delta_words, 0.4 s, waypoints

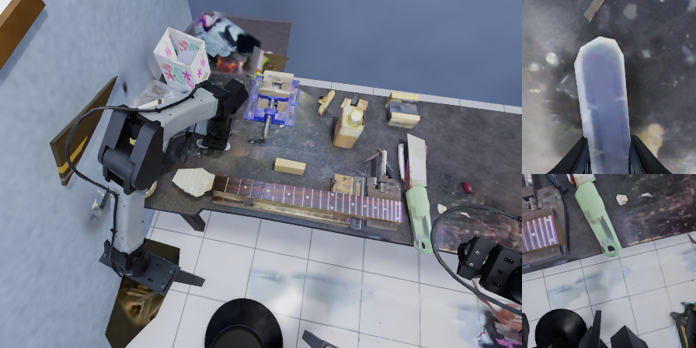R 392 498 57, 22 87 44, 91 -2 -41, 98. L -139 780 445, -17 98 8, 17 -5 98, 26. Camera 804, 0 92 40, 100 0 0

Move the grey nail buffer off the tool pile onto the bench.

R right 0 L right 11 down 3 away 3 tipaway 1 ccw 1 tipright 1 close 11
